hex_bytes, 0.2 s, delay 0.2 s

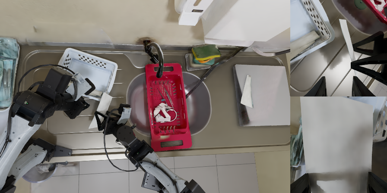R -21 856 91, -63 41 66, 63 77 12, 64. L -90 763 122, 48 87 13, 67 -27 -69, 31. Camera 979, 18 97 19, 98 -18 0

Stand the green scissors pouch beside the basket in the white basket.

8008008008048017F768981C8188497FF838784AC3
